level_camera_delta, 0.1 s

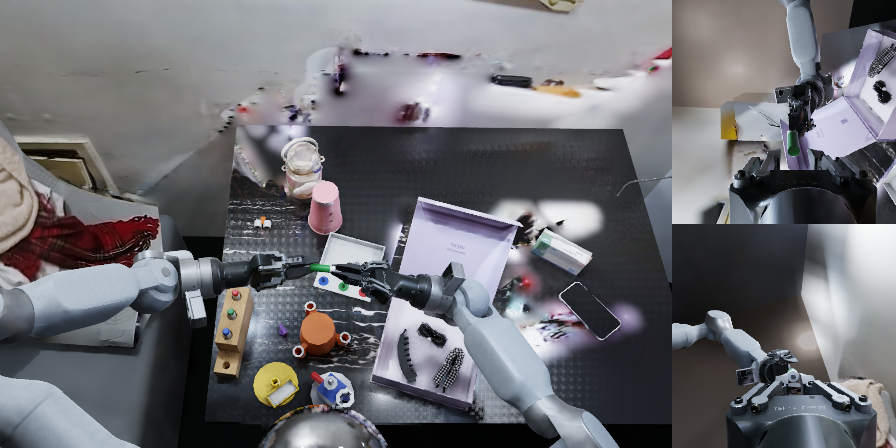R 13 1023 472, -92 -38 7, -2 25 97, 14. L -33 1016 477, 96 19 21, -17 98 -10, 34. Camera 1344, 1 87 49, 100 -1 0

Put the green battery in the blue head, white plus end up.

R500501497502497484486 L476495495500500500501
